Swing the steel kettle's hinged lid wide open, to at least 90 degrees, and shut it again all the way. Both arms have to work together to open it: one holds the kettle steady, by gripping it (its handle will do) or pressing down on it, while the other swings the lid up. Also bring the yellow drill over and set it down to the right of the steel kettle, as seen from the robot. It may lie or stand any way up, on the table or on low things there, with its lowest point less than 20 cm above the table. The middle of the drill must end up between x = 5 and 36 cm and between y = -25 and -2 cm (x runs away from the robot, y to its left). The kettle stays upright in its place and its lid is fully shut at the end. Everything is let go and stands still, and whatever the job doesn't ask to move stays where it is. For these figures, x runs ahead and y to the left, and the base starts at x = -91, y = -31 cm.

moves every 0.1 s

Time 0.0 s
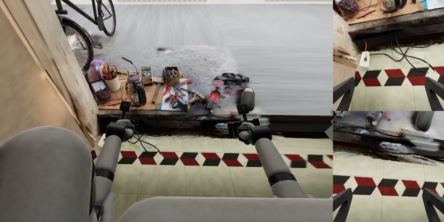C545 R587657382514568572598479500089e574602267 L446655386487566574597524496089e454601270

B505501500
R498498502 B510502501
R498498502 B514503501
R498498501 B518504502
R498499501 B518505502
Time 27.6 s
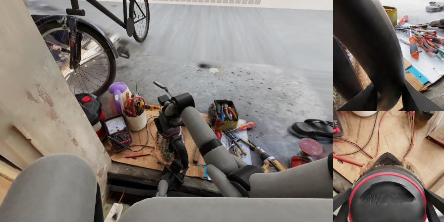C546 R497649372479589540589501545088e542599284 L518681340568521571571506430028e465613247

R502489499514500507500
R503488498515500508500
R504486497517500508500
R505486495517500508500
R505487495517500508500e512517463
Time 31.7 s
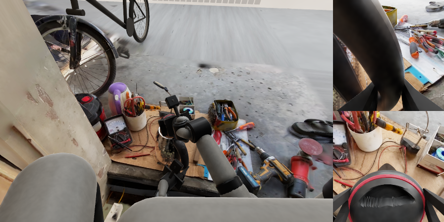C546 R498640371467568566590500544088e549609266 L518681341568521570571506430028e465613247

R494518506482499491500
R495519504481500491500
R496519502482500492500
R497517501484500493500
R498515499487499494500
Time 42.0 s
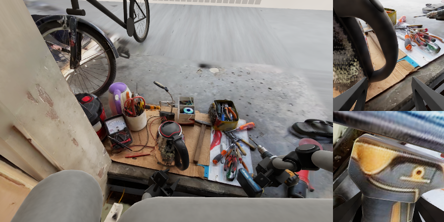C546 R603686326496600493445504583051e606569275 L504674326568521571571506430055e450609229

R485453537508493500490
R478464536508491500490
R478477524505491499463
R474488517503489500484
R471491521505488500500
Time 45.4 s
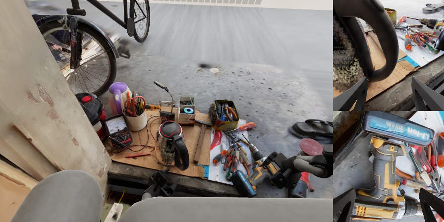C546 R603675327469594514444471577081e611562270 L504674326568521571571506430056e450609229

hold
hold
hold
R499510501500501499490
R499519502501501499491
R496531504501502498495
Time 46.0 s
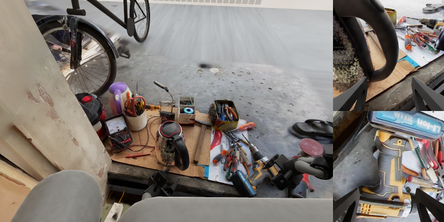C546 R606679327473595514444472578071e610566270 L504674326568521571571506430056e450609229

R487537505501501499500
R483540506501501499500
R483539507501501499500
R483534507501501500500
R482530506501501500500
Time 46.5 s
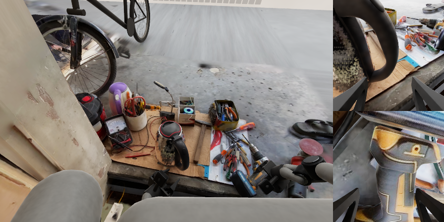C546 R604696330478596517444473579071e600580275 L504674326568521571571506430056e450609229

R484523505
R485518503
R488511502
R489508502501500501500
R492505501501500501460
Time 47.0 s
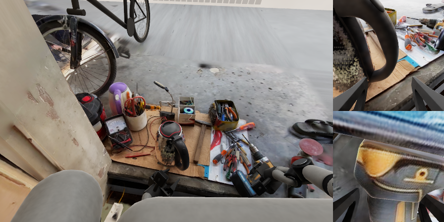C546 R600702331477596518445472578064e593586278 L504674326568521571571506430056e450609229

R496503501500500500460
R498502500500500500460
R499503498499500499460
R499503499499500499460
R498503500499500500460
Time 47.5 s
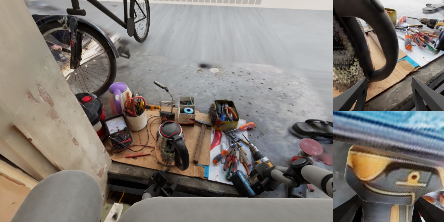C546 R599702331476595519445471578051e592587278 L504674326568521571571506430056e450609229

R499503498
R500503498
R501502499
R501502499
R501502499
R500502499
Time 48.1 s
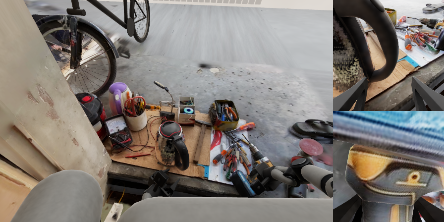C546 R599702331476595518444471578051e592587278 L504674326568521571571506430056e450609229

R501502499
R500502499
R500503498
R501502499
R500503498
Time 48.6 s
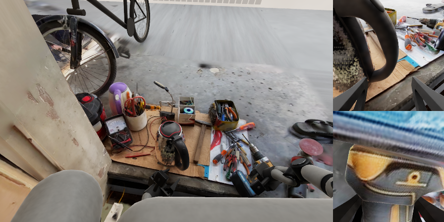C546 R599702331476595518444471578051e592587278 L504674326568521571571506430056e450609229

R500503498
R500502499
R500501498
R500499498
R500495499
R499492499
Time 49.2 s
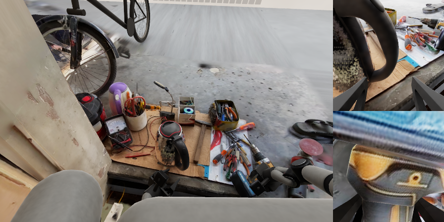C546 R599702330477596518445473579051e594585278 L504674326568521571571506430056e450609229

R500488502
R501484507
R502478512
R503473519505500501490
R504469526506501501490
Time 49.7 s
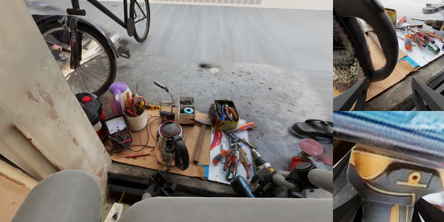C546 R598699324477597512444477580050e600580274 L504674326568521571571506430056e450609229

R505469528506501500490
R503472525506500501490
R502477521505500501490
R501482520504500501490
R500485520504500501490
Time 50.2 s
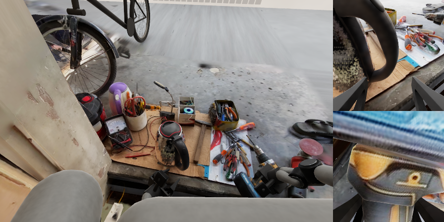C546 R599695325479597513445477580050e604575273 L504674326568521571571506430056e450609229

R499485522505500502490
R498485522505500502490
R498485522505500502490
R498485522505500502490
R499488519505500502490
R499493512503500501490
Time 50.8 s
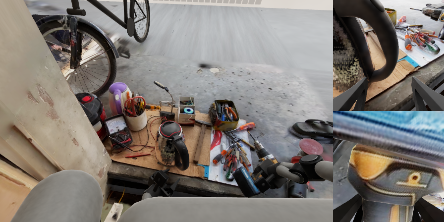C546 R599691330478596517445473579050e604574273 L504674326568521571571506430056e450609229

R500498503
hold
R500502499
hold
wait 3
R499497500
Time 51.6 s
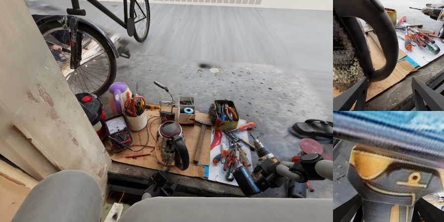C546 R599691330477596517445473579050e605573273 L504674326568521571571506430056e450609229

R499492501
R496484503501498500490
R496478508501497499490
R491475514501495497490
R485475518501493496490
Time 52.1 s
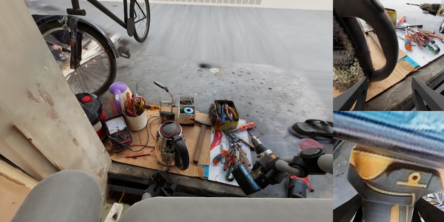C546 R595683331478597514440475576050e608567273 L504674326568521571571506430056e450609229

R476479521501491497490
R470483522501490497490
R479491515501493498490
R475495516501492498490
R470497518500489497490
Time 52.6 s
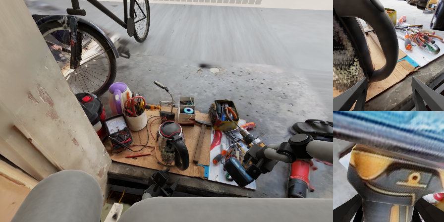C546 R586678339483598511429480567050e606565277 L504674326568521571571506430056e450609229

R475496515500491498490
R470496518501492499490
R469499519500490497490
R480501514500492497490
R472501517501492498490
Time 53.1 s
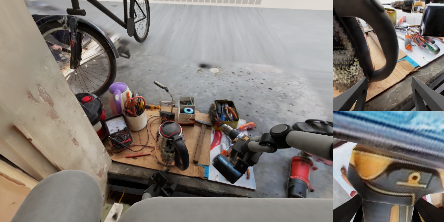C546 R575678345485599507419484556050e600568283 L504674326568521571571506430056e450609229

R468503520501490497490
R475501517501492498490
R470502517501492500490
R474505516501492498490
R475506516501493497490
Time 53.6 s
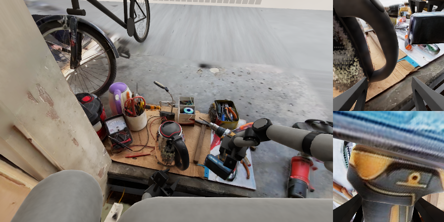C546 R565681351490599505411489544050e591572289 L504674326568521571571506430056e450609229

R475505511500494499490
R477505510501495500490
R481504510501496500490
R484504508501496500490
R487503506501497500490
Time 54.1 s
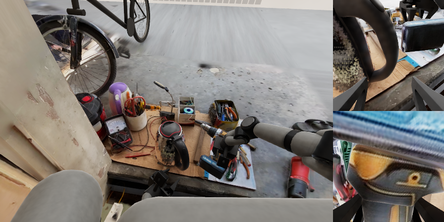C546 R559684354492600503408491538050e583575293 L504674326568521571571506430056e450609229

R486502505
R487503505501498501490
R487504505501497500490
R487505503
R487504502
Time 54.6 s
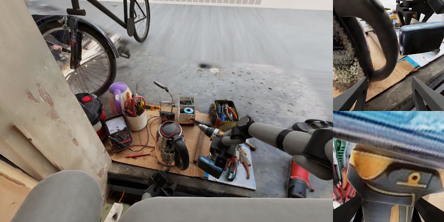C546 R557685355493600504407492536050e580576295 L504674326568521571571506430056e450609229

R489502502
R492500502
R493500502
R493500502
R494500502
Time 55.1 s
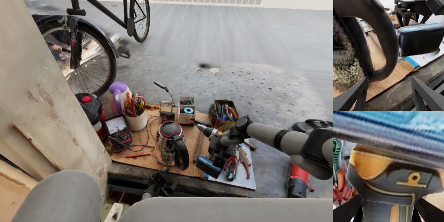C546 R555686355492600504407491535050e579577295 L504674326568521571571506430056e450609229

R495500502
R498500501
hold
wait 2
R500511500
R500519500
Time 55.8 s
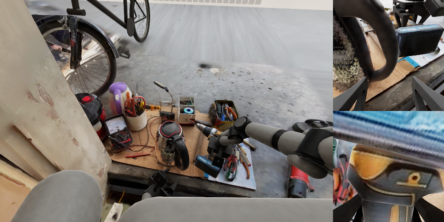C546 R555687357492600506407491535050e577577296 L504674326568521571571506430056e450609229

R497521498
R493515492497498501490
R490512494498498502490
R491511498
R494511498
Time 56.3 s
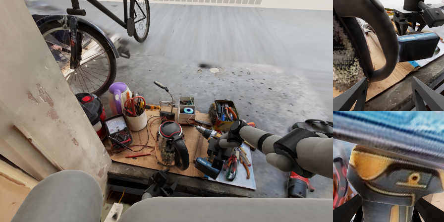C546 R556693357492600505407491535050e568582298 L504674326568521571571506430056e450609229

R495513493
R493512493
R490510496
R489508499
R489506501
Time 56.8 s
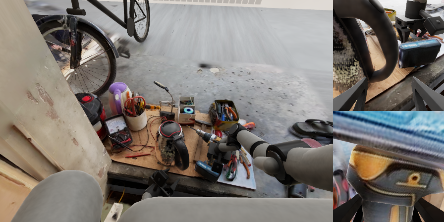C546 R555697355492600503407491535050e564587296 L504673326568521570571506430056e450609229

R493504502 L500502499
R496502501 L500502499
R496501501
R497500501
R499499502
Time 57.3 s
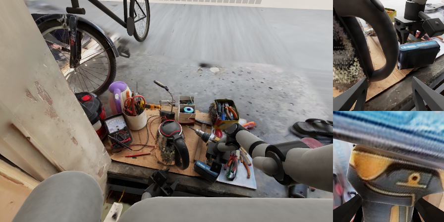C545 R558695352491600503407490536050e567585293 L507670324569521569570506429056e451606227

R500499502
hold
hold
hold
hold
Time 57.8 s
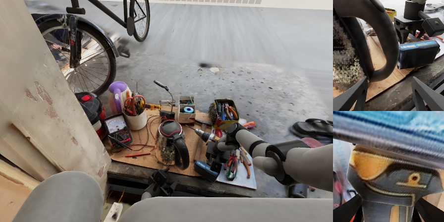C545 R558694352491600504407491536050e567585293 L507670324569521569570506429056e451606227

hold
hold
R500501500500500500522
R500501500500500500522
R500501500500500500520
R501510488
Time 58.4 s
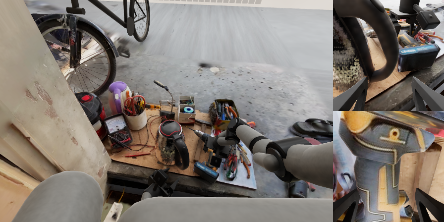C545 R558690357491599507407489535071e567583294 L507670324569521569570506429056e451606227

R500515481496501499500
R501512485497501499500
R503505494
R503497499
R503491499
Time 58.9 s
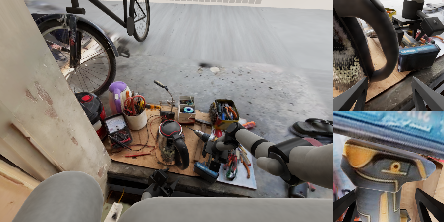C545 R556693352490599504407489536071e570583292 L507670324569521569570506429056e451606227

R506480501
R509472503e542493485
R512462506e546492482
R511460500
R511472492
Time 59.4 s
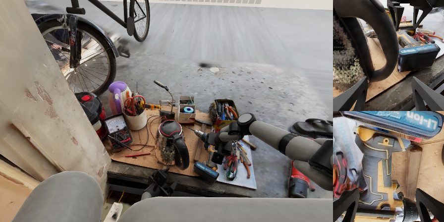C545 R557676354490599505407488536072e587578287 L507670324569521569570506429056e451606227

R510479494
R507490496
R502497497
R501503495
R500503494
R500503494
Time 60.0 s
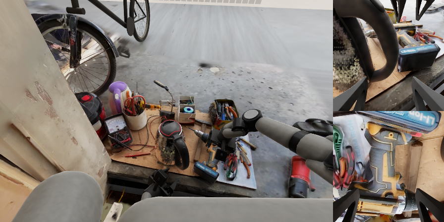C545 R559672354491599505407489536072e592575285 L507670324569521569570506429056e451606227

R500503494
R501502497
R501502498
hold
hold
